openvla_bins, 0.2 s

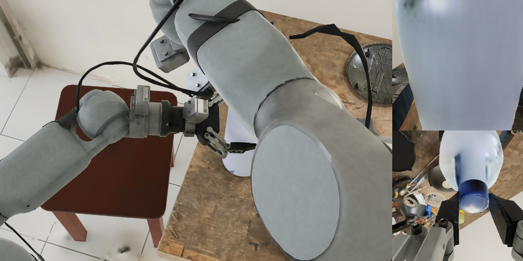R 102 -68 896, 38 25 89, -35 -85 39, 32. L 120 -13 1023, 99 5 12, 0 91 -42, 92. Camera 1112, 0 -42 -91

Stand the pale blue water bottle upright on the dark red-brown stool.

128 127 128 128 140 152 0 129 130 128 128 129 129 130
